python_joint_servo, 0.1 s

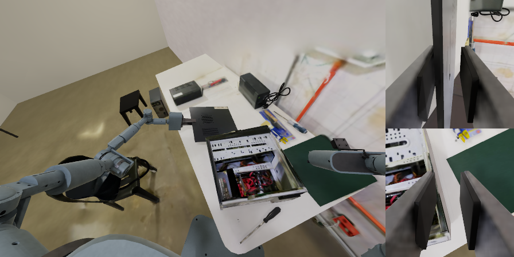R joints 155 -91 -93 -120 7 127 -5, 559 -234 310, 48 12 -87, 23 -97 -1, 21. L joints -145 -68 108 -50 -104 60 8, 772 347 91, 45 -82 -35, 17 -31 94, 21. Base. Head 23 55. Camera 255 18 794, 51 35 -78, 35 -92 -18
right.servo_j([2.706, -1.596, -1.616, -2.087, 0.124, 2.211, -0.079])
right.gripper.move(0.021)
left.servo_j([-2.532, -1.181, 1.876, -0.869, -1.815, 1.045, 0.135])
left.gripper.move(0.021)
base.move(0.000, 0.000, 0.000)
head.move(0.399, 0.952)

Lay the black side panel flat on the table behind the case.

left.servo_j([-2.543, -1.177, 1.941, -0.876, -1.749, 0.991, 0.066])
left.gripper.move(0.030)
base.move(0.000, 0.000, 0.001)
head.move(0.400, 0.950)
